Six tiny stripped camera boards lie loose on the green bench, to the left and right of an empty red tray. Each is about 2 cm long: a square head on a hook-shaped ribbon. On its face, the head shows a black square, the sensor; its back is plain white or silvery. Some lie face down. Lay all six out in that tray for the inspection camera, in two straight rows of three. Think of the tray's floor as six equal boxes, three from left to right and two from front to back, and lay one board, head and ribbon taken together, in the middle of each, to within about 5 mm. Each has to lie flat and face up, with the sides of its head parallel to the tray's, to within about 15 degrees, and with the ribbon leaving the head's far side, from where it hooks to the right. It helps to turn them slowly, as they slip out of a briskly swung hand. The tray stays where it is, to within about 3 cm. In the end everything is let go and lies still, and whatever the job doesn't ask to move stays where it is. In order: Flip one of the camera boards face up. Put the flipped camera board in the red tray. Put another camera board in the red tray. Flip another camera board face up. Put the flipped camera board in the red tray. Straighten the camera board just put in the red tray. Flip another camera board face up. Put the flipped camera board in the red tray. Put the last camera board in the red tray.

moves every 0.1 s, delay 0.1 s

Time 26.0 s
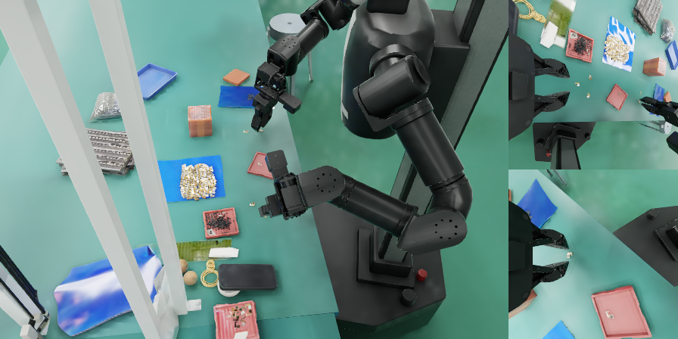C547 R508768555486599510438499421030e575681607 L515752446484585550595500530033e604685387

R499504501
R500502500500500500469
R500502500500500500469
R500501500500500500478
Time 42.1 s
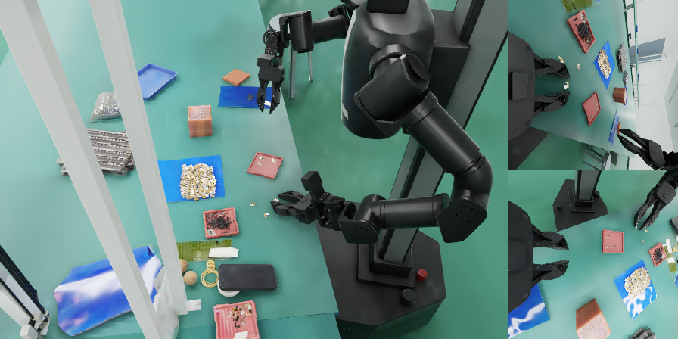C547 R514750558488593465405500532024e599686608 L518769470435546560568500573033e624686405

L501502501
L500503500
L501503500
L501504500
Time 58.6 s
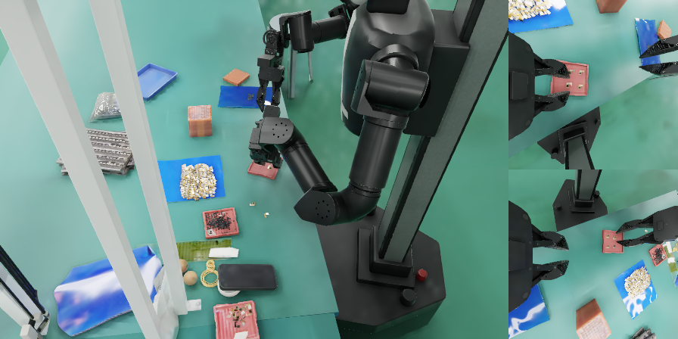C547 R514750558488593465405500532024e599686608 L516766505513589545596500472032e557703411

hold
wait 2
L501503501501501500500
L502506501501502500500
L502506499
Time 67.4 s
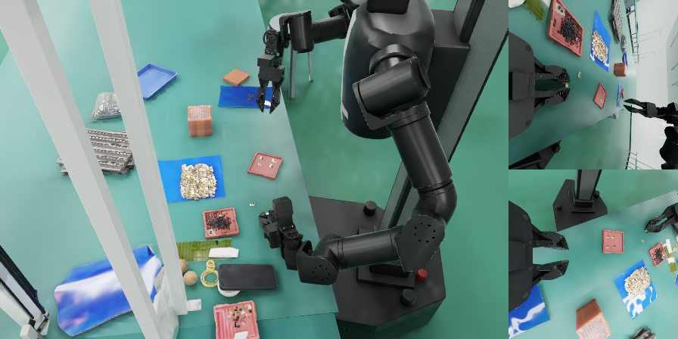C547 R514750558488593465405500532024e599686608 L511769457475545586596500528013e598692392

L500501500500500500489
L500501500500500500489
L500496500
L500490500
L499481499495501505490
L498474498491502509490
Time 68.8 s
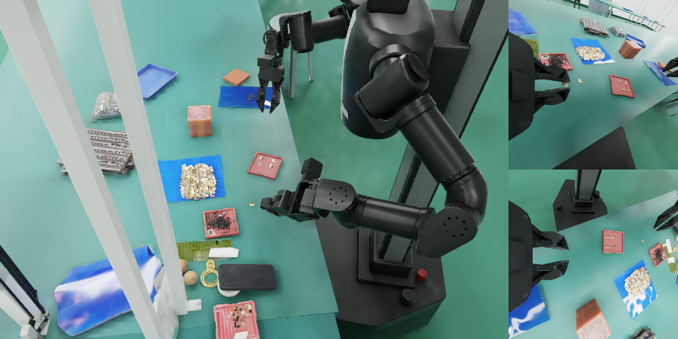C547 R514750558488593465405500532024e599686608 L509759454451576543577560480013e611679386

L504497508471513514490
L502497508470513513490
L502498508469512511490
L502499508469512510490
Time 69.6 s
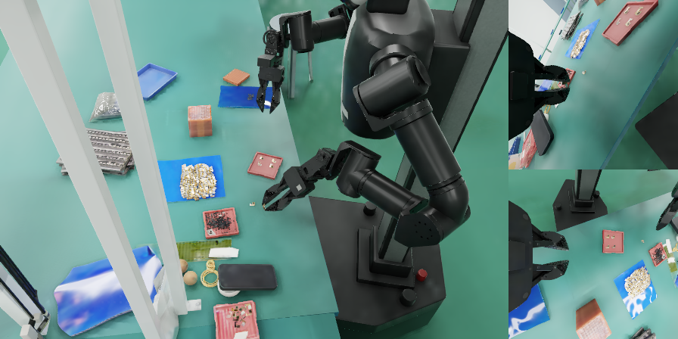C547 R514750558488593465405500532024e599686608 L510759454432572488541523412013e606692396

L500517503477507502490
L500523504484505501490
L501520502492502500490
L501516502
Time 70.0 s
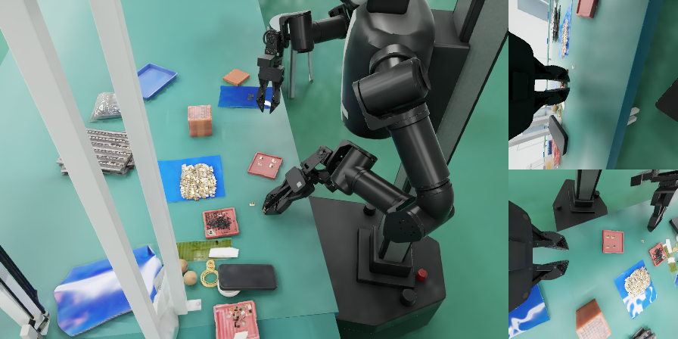C547 R514750558488593465405500532024e599686608 L510766455429566475534500406013e603697402

L502508502500500500520
L505504502499501500520
L508501503500501500517
L510501503500500500507
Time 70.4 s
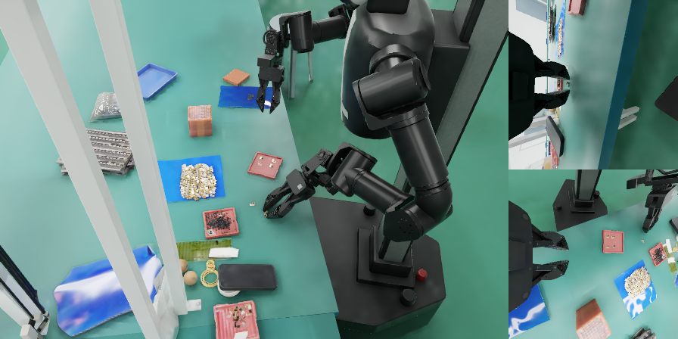C547 R514750558488593465405500532024e599686608 L511768455429566475533500406029e603698403

L507501502
L504501501
hold
hold
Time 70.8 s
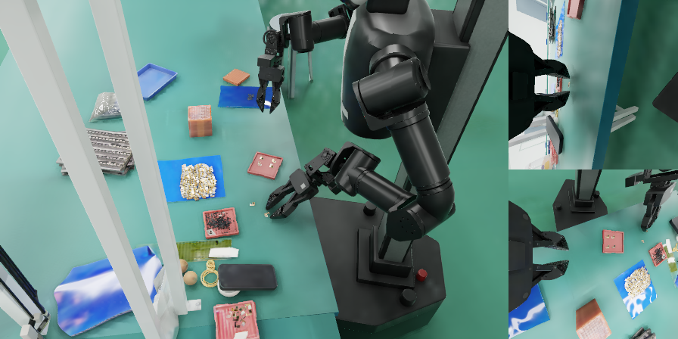C547 R514750558488593465405500532024e599686608 L513768456429565475533500406031e604698403

hold
L500497500
L500493500
L500487500502500495500
L500484500503500491500
L494482499506500486500
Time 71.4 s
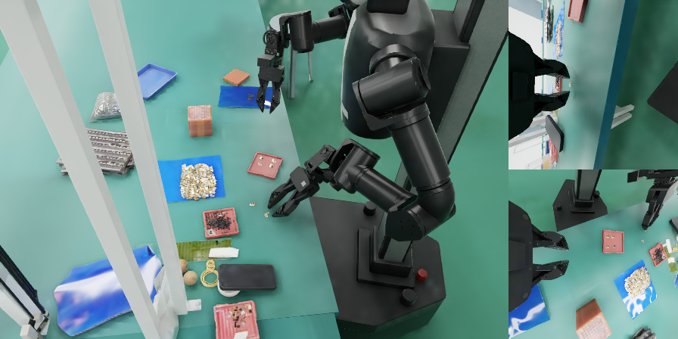C547 R514750558488593465405500532024e599686608 L515765456434572476534499406031e602697402

L493486499508500480500
L487486496509500479500
L486490495509500479500
L486493494508499478500
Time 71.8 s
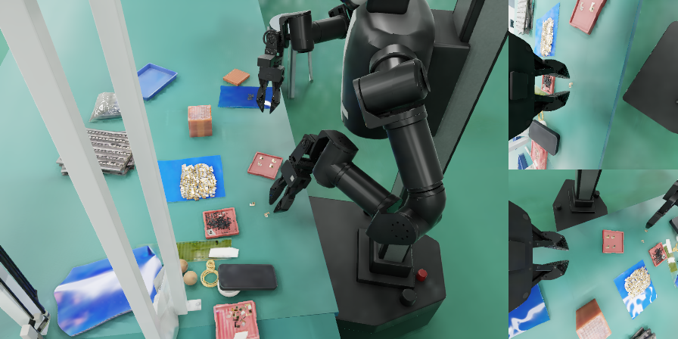C547 R514750558488593465405500532024e599686608 L516763457464593488533501405031e592699399

L486495494508499477500
L485496494508499477500
L486497493508499477500
L488501494508499477500e446488489
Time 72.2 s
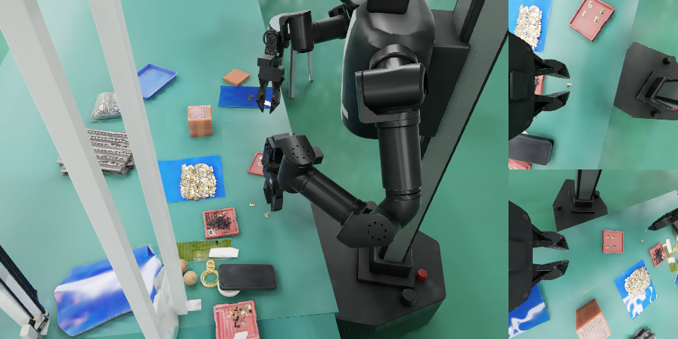C547 R514750558488593465405500532024e599686608 L514762457500600501533501405031e574700398

L490504494508499477500e446484488
L492509492505500481500
L494512494504500484500
L497511498502500490500e475490498
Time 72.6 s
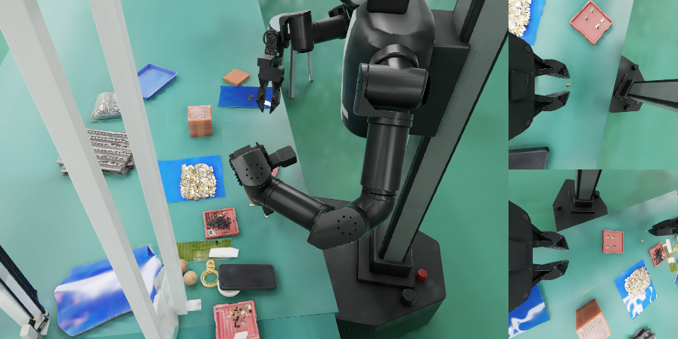C547 R514750558488593465405500532024e599686608 L513765456529595511533501406031e559696396

L497508499501500496500e482487492
L499504497
L500502498
hold
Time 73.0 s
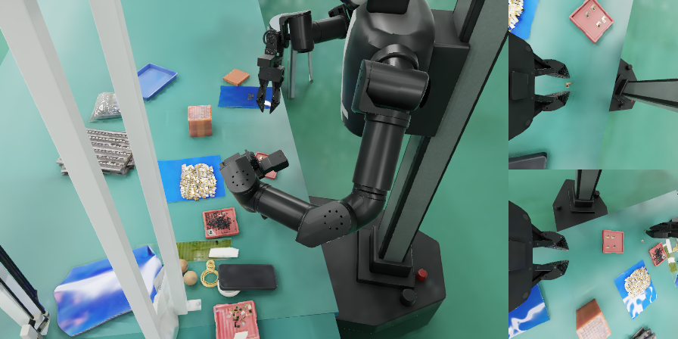C547 R514750558488593465405500532024e599686608 L512767456533594512533500406031e554694396

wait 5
L500501500500496500500
L500501499500491501500
L501502499499491501500e503491487
L501503499500494500500e498489487
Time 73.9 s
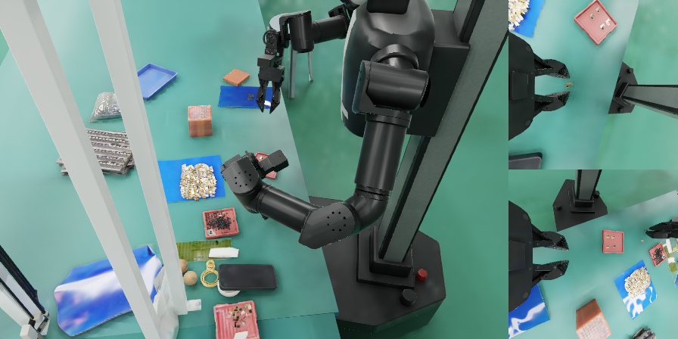C547 R514750558488593465405500532024e599686608 L512768456531594515543501410031e555693394

L501504498
L501504499
L501503500499500500469
L500502501500500500469e493492495
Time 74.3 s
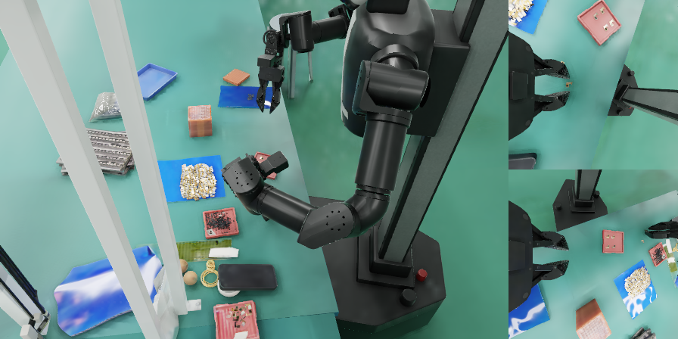C547 R514750558488593465405500532024e599686608 L512769455531594515544500410023e554690391

L500501501500500500478e493492495
L501501497499501500489
L502501499499500500489
L501501499499500500489
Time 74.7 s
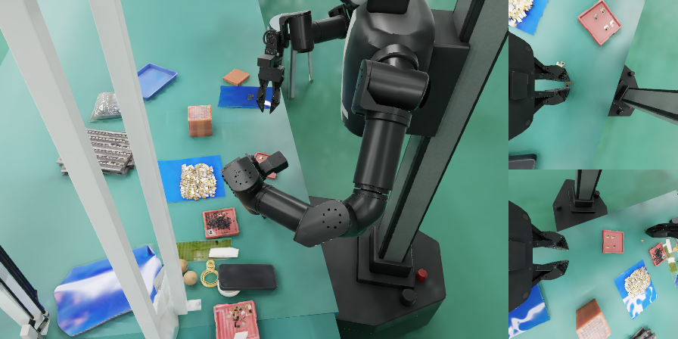C547 R514750558488593465405500532024e599686608 L512769456530594515544501410013e553689391

hold
hold
hold
L501497501
L501493501
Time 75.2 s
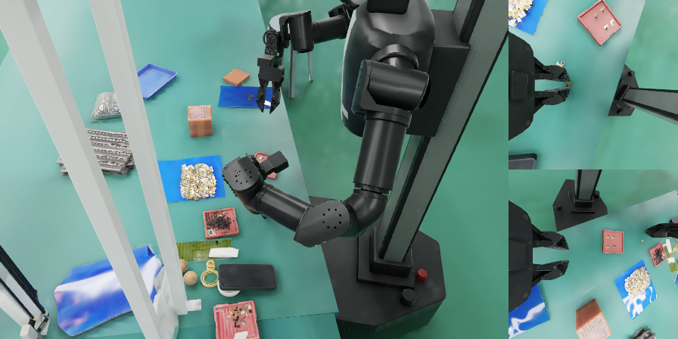C547 R514750558488593465405500532024e599686608 L512769455531594515544500410013e553689391

L501486512500494501490
L500481522500489501490
L501482541501482502490e504506505
L501486554501476502490e505514515
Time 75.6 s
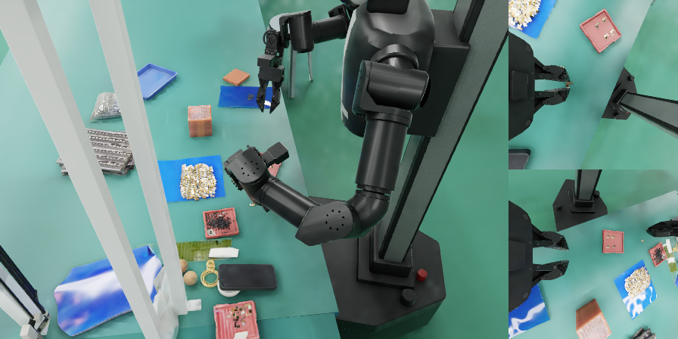C547 R514750558488593465405500532024e599686608 L511764463527595518559499419013e555692393

L506491561501474501490
L507495565502473500490
L509499564503475499490
L508501561504476499490e506524543
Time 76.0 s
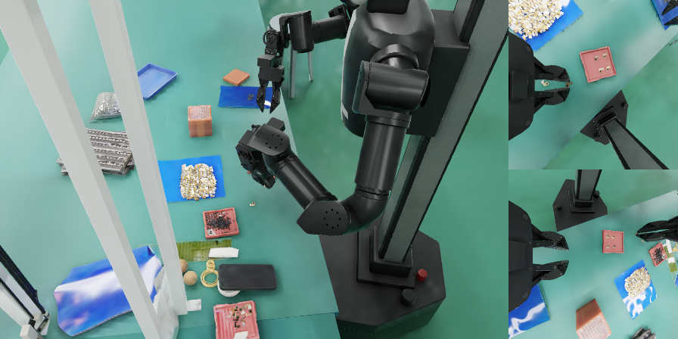C547 R514750558488593465405500532024e599686608 L512763486516595526585500448013e558700404

L506505544503483499490e502514530
L504508530503490500490
L500508514501494500490
L501506506
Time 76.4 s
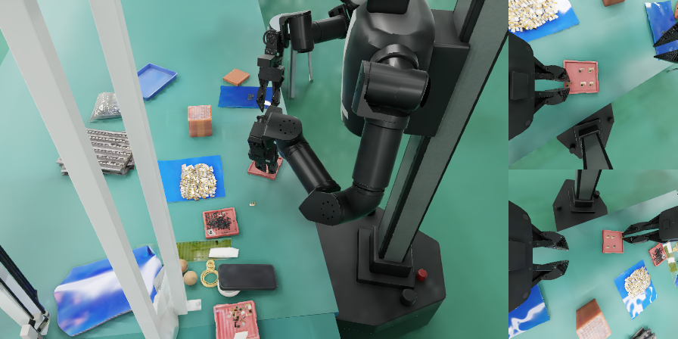C547 R514750558488593465405500532024e599686608 L515766498512594532594500465013e560706414

L499504501
L498504501e495497496
L499502501e494497496
L498500499
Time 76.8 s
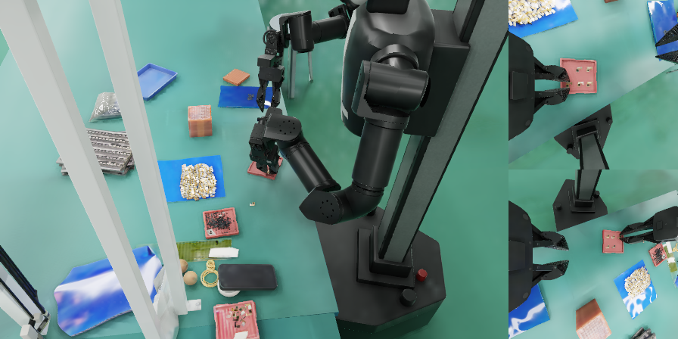C547 R514750558488593465405500532024e599686608 L515768499512594532594500465013e560706415

L498499500
L498499500
L498499500
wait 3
L500499500500500500514
L500499500500500500514
L500499500500500500511
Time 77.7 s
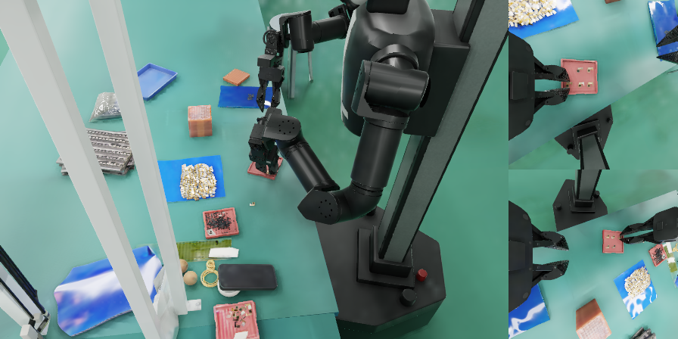C547 R514750558488593465405500532024e599686608 L514768499512594532594500465021e559705414

L500500500500500500505
hold
hold
hold
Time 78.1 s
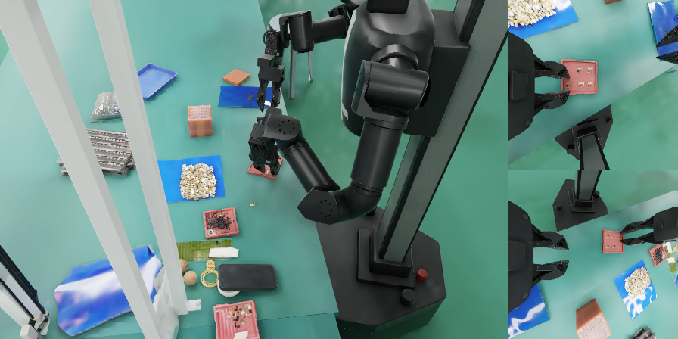C547 R514750558488593465405500532024e599686608 L514768499512594532594500465025e559705414

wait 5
L500497499
L500494499
L497490494499505504507
L494486490499510508507
L492488481496519514505
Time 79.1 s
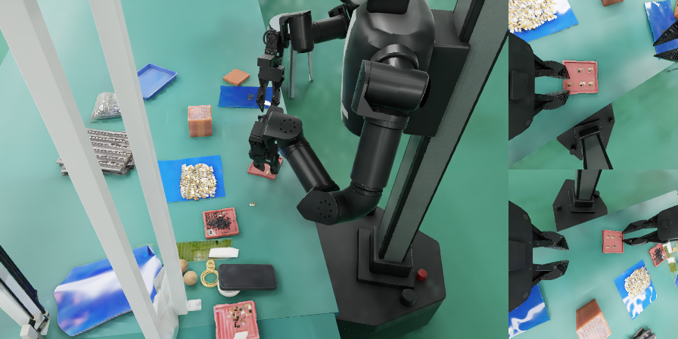C547 R514750558488593465405500532024e599686608 L513764497509595530591504459030e557703410

L489492473493525518500e485477464
L488496468490529519500e483472462
L487499466489531520500
L488500466488532519500
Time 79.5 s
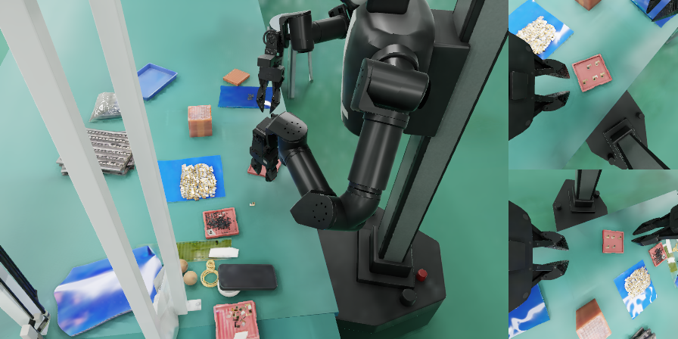C547 R514750558488593465405500532024e599686608 L508762486492598519563520425031e552694398

L488501465486531517500
L487503466484530516500
L487505467483530515500
L491509473485524511500
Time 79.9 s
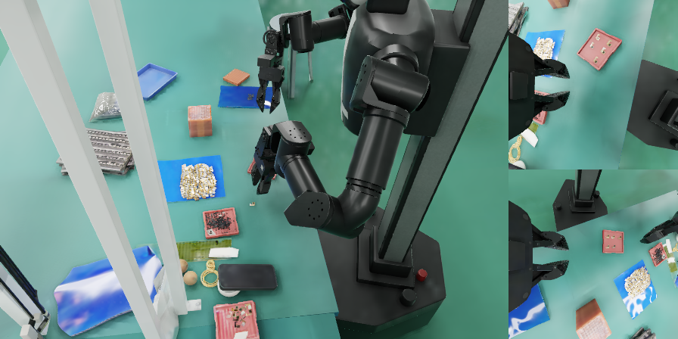C547 R514751558488593465405500532024e599686608 L503763473473596506519511403031e548685389

L492513477488518508500
L496512488493511505500
L499509493497504502500
L501504499
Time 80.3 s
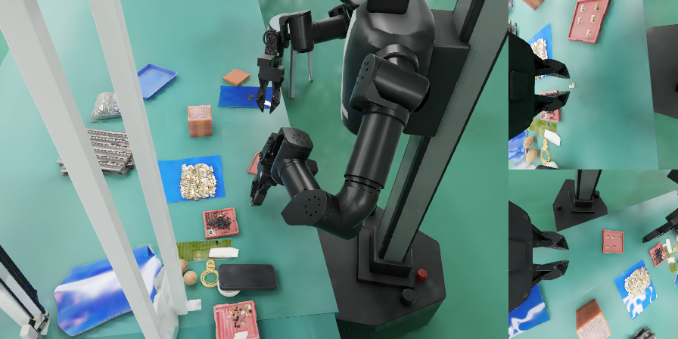C547 R514751558488593465405500532024e599686608 L500766467465594500502501400031e546682387

L501502499
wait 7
L500503500
L500506500499501500500
L501506500
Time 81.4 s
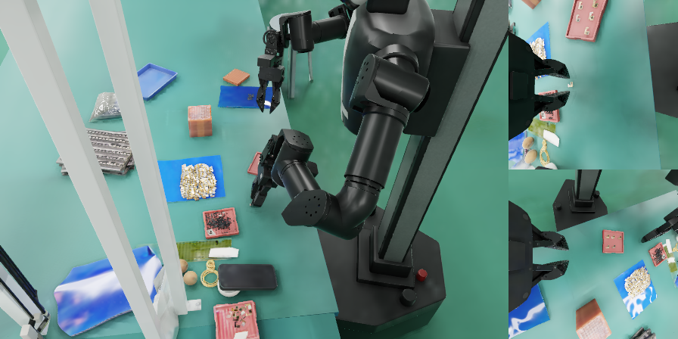C547 R514751558488593465405500532024e599686608 L500768466466594499502500400031e547682387

L501505502
L500502502501500500469
L501502502501500500469
L501501500500500500478
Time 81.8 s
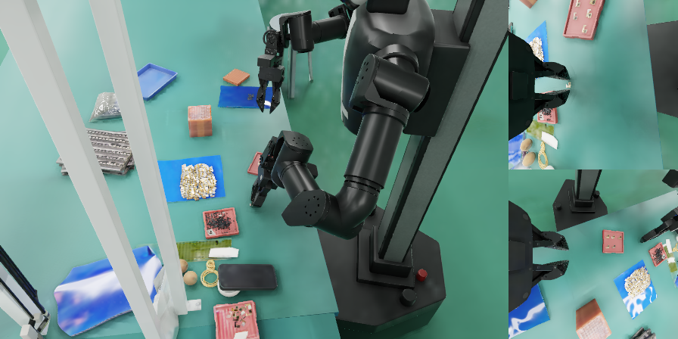C547 R514751558488593465405500532024e599686608 L500769467465594500501501400013e547682387

L501501499499500499489
L501501499499500499489
L501501499500500500489
hold
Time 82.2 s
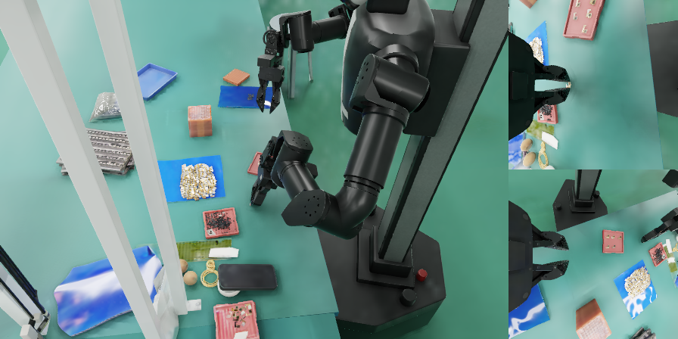C547 R514751558488593465405500532024e599686608 L500769467465594500501500400013e546682387

L501501500
L501501500
L501501499
L501498500
L501494500
L501486504498507498490
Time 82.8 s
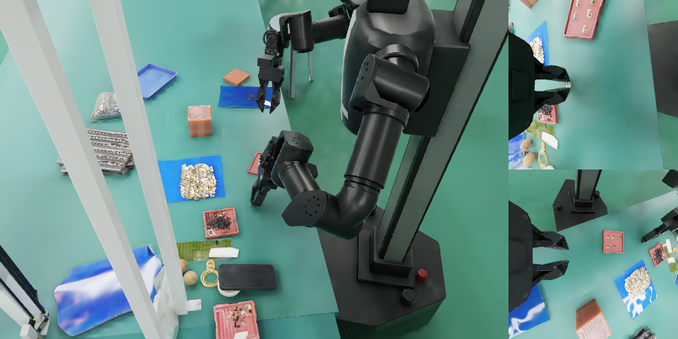C547 R514751558488593465405500532024e599686608 L501769466466594500501500400013e545682388

L499480510498513497490
L495480518498522497490
L495484521497528496490
L495490524498532495490
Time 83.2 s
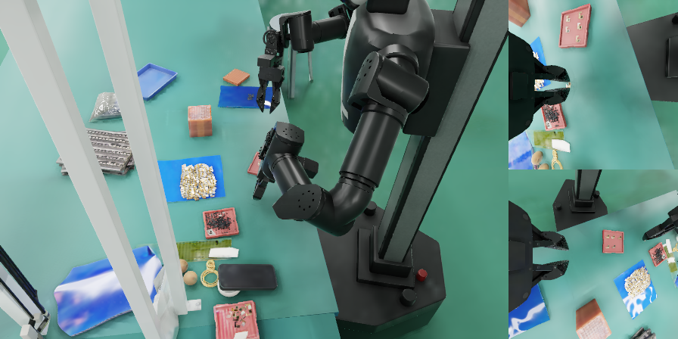C547 R514751558488593465405500532024e599686608 L503763471474596504471496404013e539679390

L495494526499534495490
L495496525499534497490
L495497526500534498490e474499529
L496497526501534498490e477499529
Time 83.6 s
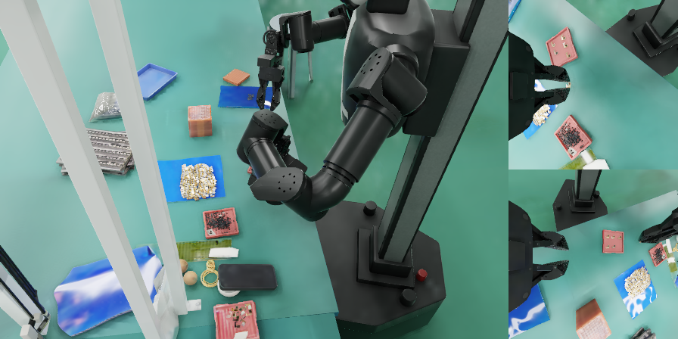C547 R514751558488593465405500532024e599686608 L504763481485598513428499431013e528677399

L496496527503533498490
L496495527504533499490
L499496526504534500490
L501495526505535501490
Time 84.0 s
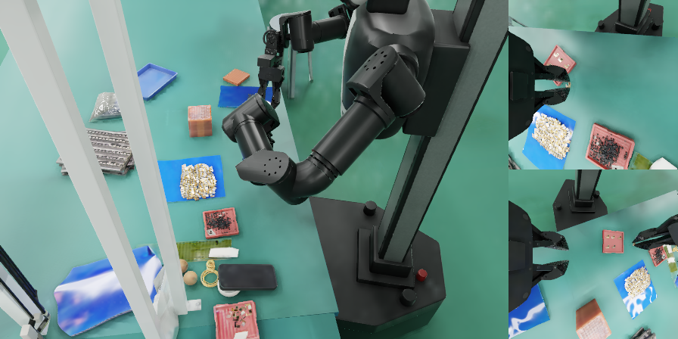C547 R514751558488593465405500532024e599686608 L503763491497597523404504471013e520673408

L503496526506536501490e477466509
L504500523506535502490e480467507
L503504517505532503490
L504509511504523502490
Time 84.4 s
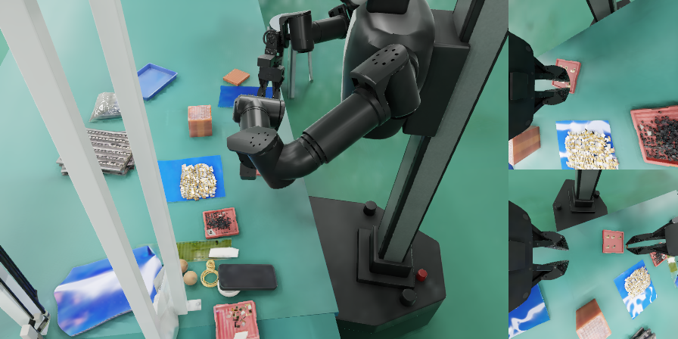C547 R514751558488593465405500532024e599686608 L504763501508595531402502520013e513665411

L501511507503514501490
L501510503501507500490
L499507501
L499504502
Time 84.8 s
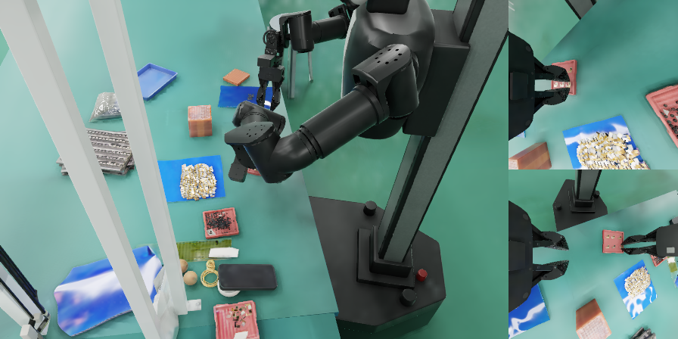C547 R514751558488593465405500532024e599686608 L504767502511594532405501532013e512663413

L500503502
L501501502
hold
L500499502
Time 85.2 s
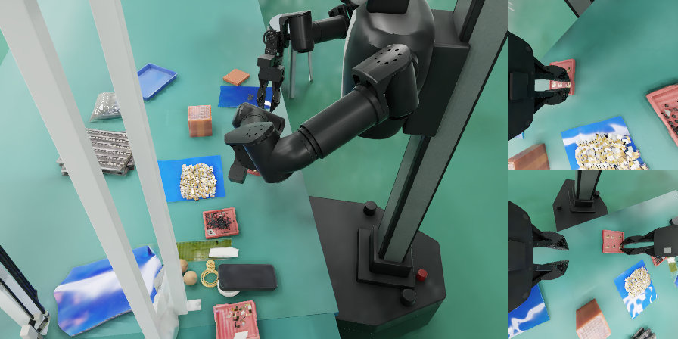C547 R514751558488593465405500532024e599686608 L504767503511594532405501532013e512663413

L500499502
L500499502
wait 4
L500498501
L500497501
L500498502
L500500502
hold
L500502500
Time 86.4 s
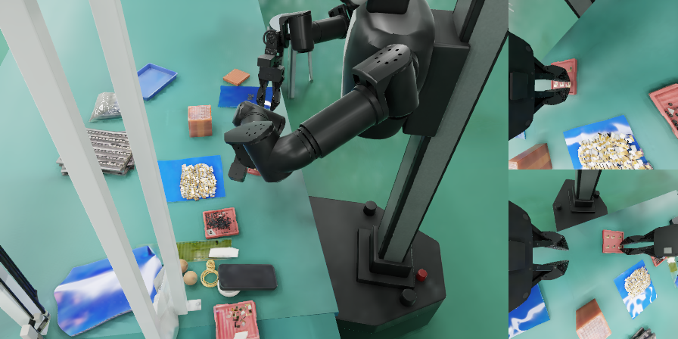C547 R514751558488593465405500532024e599686608 L505767503511594532405500533013e512663414

L500502500
hold
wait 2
L500500499500499500514
L500500500500499500514
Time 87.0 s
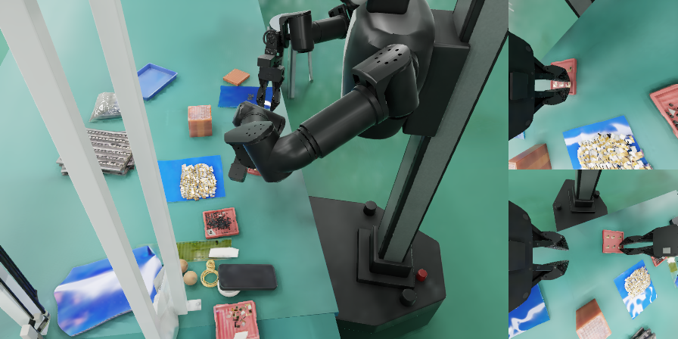C547 R514751558488593465405500532024e599686608 L504767504511594532405500532013e512664414

L500500499500500500511
L500500499500500500505
hold
hold
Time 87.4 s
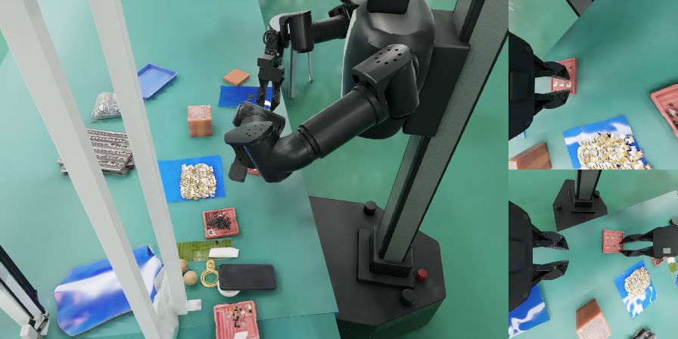C547 R514751558488593465405500532024e599686608 L504767503511594532405500532025e512663413

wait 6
L500490501
L501479501
L508464507
L517457511
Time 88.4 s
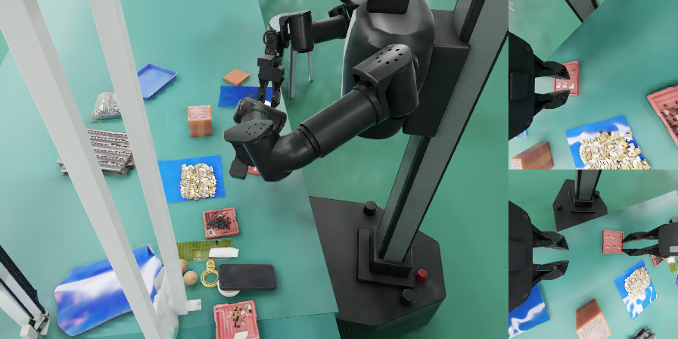C547 R514751558488593465405500532024e599686608 L506761503512594531405501531025e511661413

L517468514
L511482512
L506494506
L503497504
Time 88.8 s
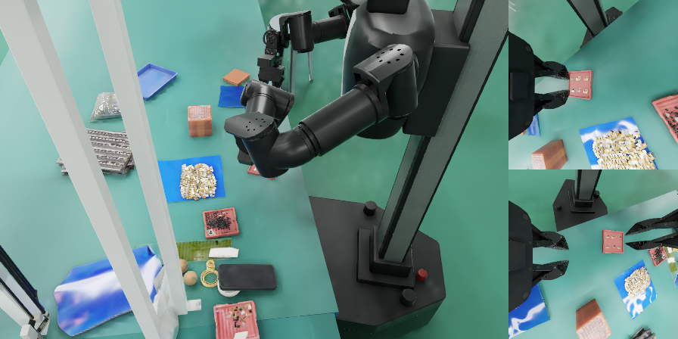C547 R514751558488593465405500532024e599686608 L512752506511594532405500532025e510659413

hold
hold
hold
hold
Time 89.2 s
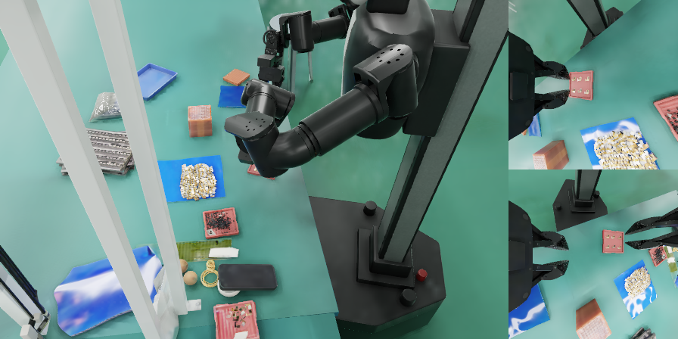C547 R514751558488593465405500532024e599686608 L512752506511594532405500532025e510659413

hold
hold
hold
hold
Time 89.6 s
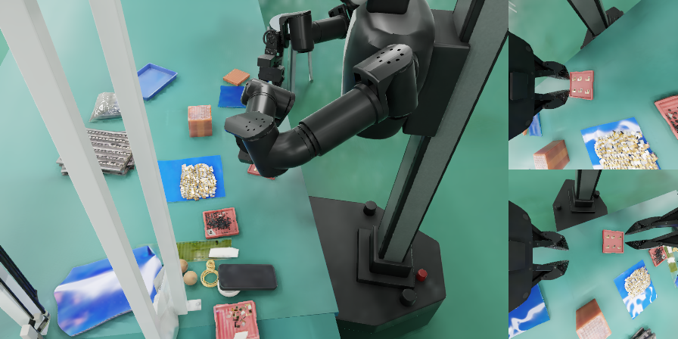C547 R514751558488593465405500532024e599686608 L512752507511594532405500532025e510659413

hold
hold
hold
hold
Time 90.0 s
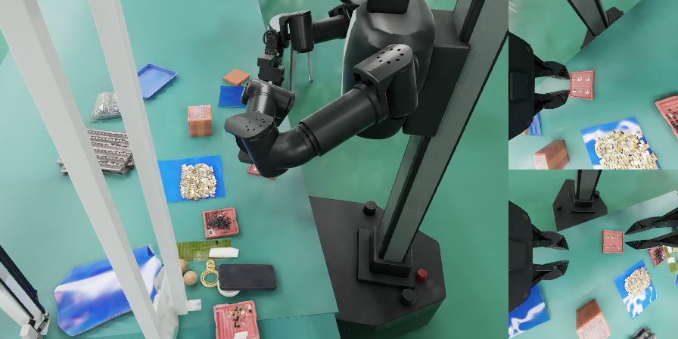C547 R514751558488593465405500532024e599686608 L512752507511594532405500532025e510659413

done
